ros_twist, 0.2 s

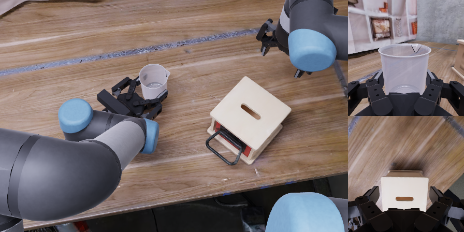R 512 -280 238, 0 0 -100, -79 -61 0, 85. L 600 13 75, 59 -80 -11, -80 -60 0, 65. Camera 14 71 1117, 42 -8 -90, -19 -98 0

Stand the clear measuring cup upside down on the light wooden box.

right_twist: {linear: {x: 0.000, y: 0.000, z: 0.000}, angular: {x: 0.00, y: 0.00, z: 0.00}}
right_gripper: {position: 0.085}
left_twist: {linear: {x: -0.001, y: 0.003, z: 0.058}, angular: {x: 0.00, y: 0.00, z: 0.00}}
left_gripper: {position: 0.026}
